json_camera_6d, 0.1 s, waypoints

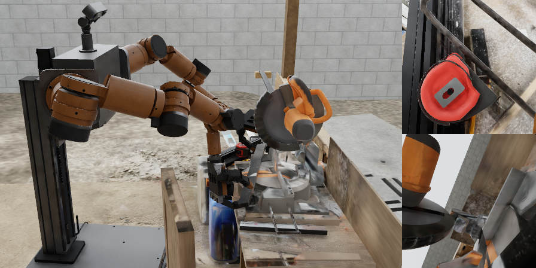R 186 220 1738, 100 4 1, 4 -77 -63, 51, tips -93 -75 148, -104 -126 153, -81 -145 152, -37 -90 43, -19 -109 35. L 285 71 2174, 9 94 32, 99 -7 -8, 37, tips -94 75 148, -105 126 149, -73 133 145, -37 90 43, -19 109 35. Camera 902, 0 -94 -34
{"right": {"position": [0.186, 0.220, 1.738], "rotation": [0.017, -0.635, 0.772, 0.044, -0.771, -0.635], "gripper": 0.051, "thumb": [-0.093, -0.075, 0.148], "index": [-0.104, -0.126, 0.153], "middle": [-0.081, -0.145, 0.152], "ring": [-0.037, -0.090, 0.043], "little": [-0.019, -0.109, 0.035]}, "left": {"position": [0.285, 0.071, 2.174], "rotation": [0.054, -0.327, 0.944, 0.995, -0.067, -0.080], "gripper": 0.037, "thumb": [-0.094, 0.075, 0.148], "index": [-0.105, 0.126, 0.149], "middle": [-0.073, 0.133, 0.145], "ring": [-0.037, 0.090, 0.043], "little": [-0.019, 0.109, 0.035]}}

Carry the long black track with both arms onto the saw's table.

{"right": {"position": [0.171, 0.220, 1.738], "rotation": [0.016, -0.633, 0.774, 0.046, -0.772, -0.633], "gripper": 0.050, "thumb": [-0.093, -0.076, 0.147], "index": [-0.104, -0.126, 0.153], "middle": [-0.081, -0.146, 0.152], "ring": [-0.038, -0.091, 0.042], "little": [-0.019, -0.109, 0.035]}, "left": {"position": [0.285, 0.071, 2.173], "rotation": [0.055, -0.331, 0.942, 0.995, -0.065, -0.081], "gripper": 0.035, "thumb": [-0.095, 0.075, 0.148], "index": [-0.105, 0.126, 0.150], "middle": [-0.072, 0.133, 0.147], "ring": [-0.037, 0.091, 0.042], "little": [-0.019, 0.109, 0.035]}}
